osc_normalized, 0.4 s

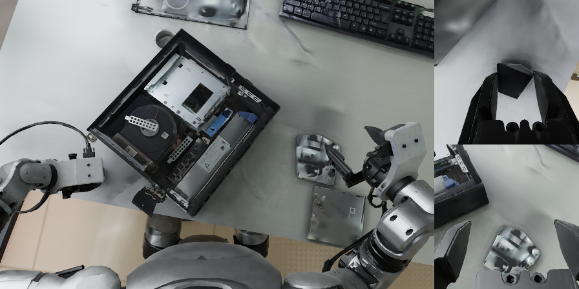R 246 -277 193, 75 31 -58, 38 -93 0, 84. L 195 240 21, 8 -43 -90, -99 -16 -1, 36. Camera 144 4 709, 18 -6 -98, -1 -100 6

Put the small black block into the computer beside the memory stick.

[0.000, 0.000, 0.000, 0.000, 0.000, 0.000, -1.00, -0.014, -0.005, 0.534, 0.002, 0.001, 0.003, 0.50]
